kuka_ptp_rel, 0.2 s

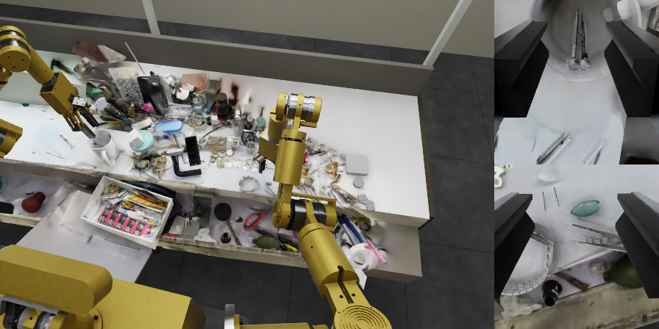R joints -33 97 105 -66 -18 119 22, 527 -207 57, 2 3 -100, -32 -95 -3, 47. L joints 2 54 -35 -73 -81 115 29, 510 398 146, 3 -15 -99, -98 -19 0, 33. Camera -43 -263 1099, 49 11 -87, 23 -97 0

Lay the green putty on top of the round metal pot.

R: PTP_REL {A1 -0.01, A2 0.44, A3 0.54, A4 0.14, A5 -1.96, A6 0.34, A7 1.61}
R: GRIP(47.9)
L: GRIP(34.3)
